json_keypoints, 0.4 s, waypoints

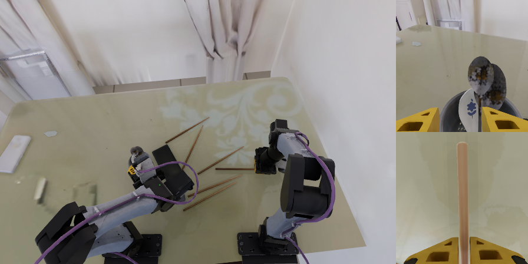R 265 -229 26, 0 25 -97, -100 3 0, 4. L 233 205 152, 76 62 -18, 62 -78 -8, 27. Camera -93 -16 915, 51 2 -86, -1 -100 -2
{"right": {"points": [264.3, -259.0, 142.5, 276.5, -228.8, 26.4, 252.8, -228.2, 26.5]}, "left": {"points": [142.0, 130.8, 174.4, 248.1, 186.9, 150.6, 218.6, 224.0, 154.2]}}

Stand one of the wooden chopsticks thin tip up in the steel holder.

{"right": {"points": [257.4, -257.3, 162.1, 259.1, -228.5, 45.2, 239.2, -228.0, 46.8]}, "left": {"points": [134.2, 139.6, 175.9, 238.8, 196.9, 148.4, 208.7, 234.2, 153.8]}}
